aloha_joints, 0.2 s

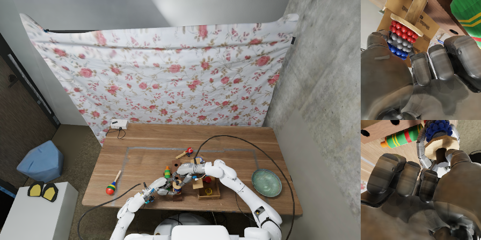R joints -31 -40 -37 -116 -15 10 49, 392 74 198, -30 31 -90, -75 -66 3, 17, tips -54 -149 232, -52 -174 233, -29 -144 135, -8 -146 131, 11 -151 124. L joints 72 33 6 -91 6 -42 -22, 387 81 122, -15 -86 -50, 98 -18 1, 42, tips -70 142 224, -73 197 225, -32 151 125, -12 153 123, 9 160 116. Camera -103 62 1332, 67 0 -75, 0 -100 0
[1.256, 0.582, 0.112, -1.588, 0.110, -0.730, -0.391, 0.44, -0.070, 0.142, 0.224, -0.073, 0.197, 0.225, -0.032, 0.151, 0.125, -0.012, 0.153, 0.123, 0.009, 0.160, 0.116, -0.543, -0.696, -0.648, -2.019, -0.261, 0.177, 0.850, 0.18, -0.054, -0.149, 0.232, -0.052, -0.174, 0.233, -0.029, -0.144, 0.135, -0.008, -0.146, 0.131, 0.011, -0.151, 0.124]

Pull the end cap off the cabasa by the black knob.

[1.259, 0.585, 0.109, -1.591, 0.109, -0.723, -0.392, 0.00, -0.071, 0.141, 0.224, -0.073, 0.197, 0.225, -0.032, 0.151, 0.125, -0.012, 0.153, 0.123, 0.009, 0.160, 0.116, -0.539, -0.695, -0.645, -2.021, -0.259, 0.176, 0.848, 0.00, -0.054, -0.149, 0.232, -0.052, -0.174, 0.232, -0.029, -0.144, 0.135, -0.008, -0.146, 0.131, 0.011, -0.151, 0.124]
